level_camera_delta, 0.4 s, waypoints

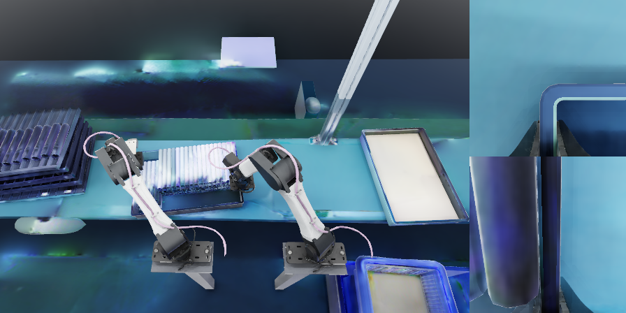R 5 1106 498, -6 98 16, 99 4 11, 7. L -488 1102 642, -4 86 52, 99 -3 12, 8. Camera 1155, -2 86 51, 100 2 0

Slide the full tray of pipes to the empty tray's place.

R494474512508500507493 L491474512506501505492
